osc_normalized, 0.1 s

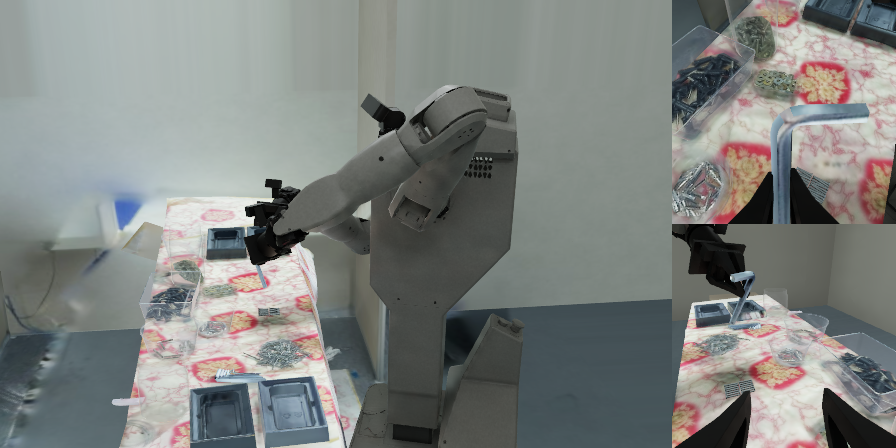R 424 168 163, 6 100 -1, 100 -6 0, 44. L 363 428 179, 56 -59 -58, -70 -71 5, 10. Base. Head 22 56. Camera -177 2013 866, 20 -92 -34, -98 -21 0

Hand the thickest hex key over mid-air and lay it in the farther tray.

[-0.012, 0.003, 0.005, 0.005, 0.000, 0.016, 0.00, 0.015, -0.090, 0.014, -0.043, -0.046, -0.054, 0.89, 0.000, 0.000, 0.000, 0.000, 0.000]
